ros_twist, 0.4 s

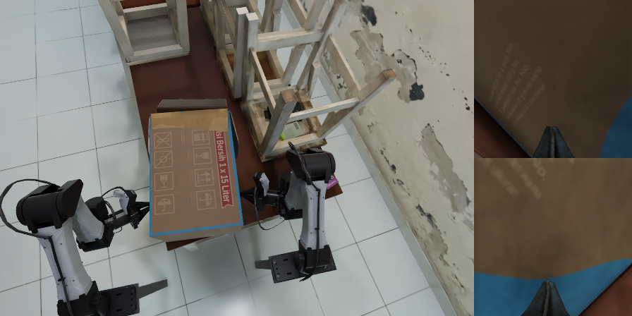R 279 -178 107, 37 87 -33, 71 -49 -50, 0. L 297 174 106, 37 -86 -35, -72 -50 48, 0. Camera 46 -36 1065, 37 -14 -92, -18 -98 7

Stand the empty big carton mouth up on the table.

right_twist: {linear: {x: 0.099, y: -0.007, z: 0.025}, angular: {x: 0.10, y: 0.04, z: -0.20}}
right_gripper: {position: 0.000}
left_twist: {linear: {x: 0.107, y: -0.006, z: 0.025}, angular: {x: -0.09, y: 0.06, z: 0.19}}
left_gripper: {position: 0.000}
